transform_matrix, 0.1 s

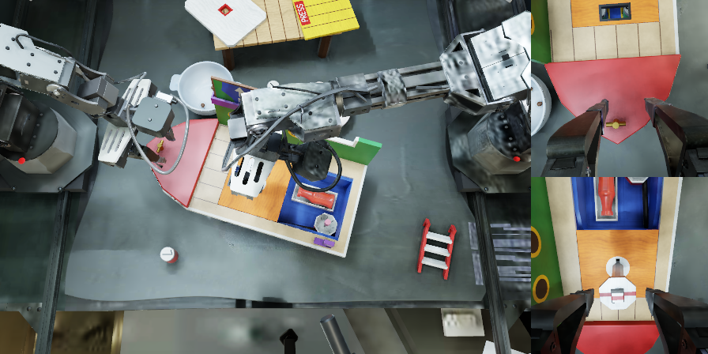R -88 34 151, -1 1 -100, -96 29 1, 54. L -43 198 132, -14 -48 -87, -96 29 0, 35. Camera -313 20 825, 30 -1 -95, 0 -100 1
right matrix: -0.294 -0.956 -0.005 -0.088 -0.956 0.294 0.006 0.034 -0.004 0.007 -1.000 0.151; gripper: 0.054
left matrix: -0.254 -0.956 -0.145 -0.043 -0.828 0.293 -0.478 0.198 0.499 -0.001 -0.866 0.132; gripper: 0.035

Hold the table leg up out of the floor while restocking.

right matrix: -0.294 -0.956 -0.004 -0.088 -0.956 0.294 0.003 0.032 -0.002 0.005 -1.000 0.143
left matrix: -0.254 -0.956 -0.145 -0.044 -0.828 0.292 -0.478 0.198 0.500 -0.001 -0.866 0.133
